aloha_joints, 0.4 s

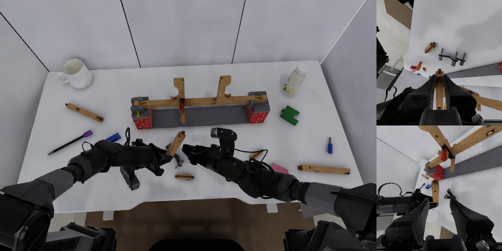R joints 57 91 -38 11 -18 44, 248 24 164, 53 68 -51, 22 -69 -69, 46. L joints -18 84 -31 -75 34 -85, 241 110 110, 24 -65 -72, 78 57 -26, 18. Camera -5 23 834, 44 2 -90, 1 -100 -2
[-0.309, 1.472, -0.543, -1.316, 0.600, -1.491, 0.18, 0.991, 1.586, -0.662, 0.185, -0.307, 0.769, 0.46]

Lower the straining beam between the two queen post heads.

[-0.309, 1.472, -0.544, -1.319, 0.600, -1.491, 0.00, 1.009, 1.644, -0.682, 0.147, -0.370, 0.828, 0.46]
